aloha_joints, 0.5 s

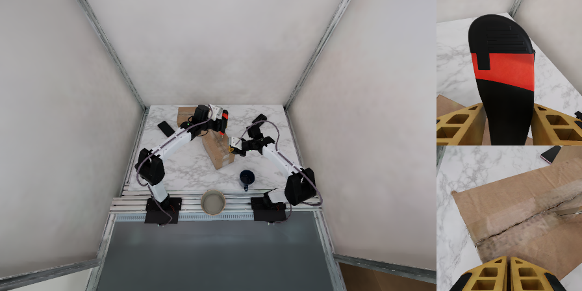R joints 23 80 59 -36 -40 -57, 271 -82 176, 15 75 -64, 99 -6 16, 2. L joints -33 102 88 -16 21 -16, 402 -42 259, 46 -75 -47, -63 -65 42, 37. Camera -157 1 984, 49 -1 -87, -1 -100 1
[-0.577, 1.788, 1.534, -0.276, 0.373, -0.271, 0.40, 0.394, 1.400, 1.026, -0.629, -0.701, -1.001, 0.02]

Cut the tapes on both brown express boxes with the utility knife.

[-0.565, 1.759, 1.482, -0.228, 0.391, -0.260, 0.00, 0.407, 1.418, 1.006, -0.631, -0.679, -0.987, 0.00]
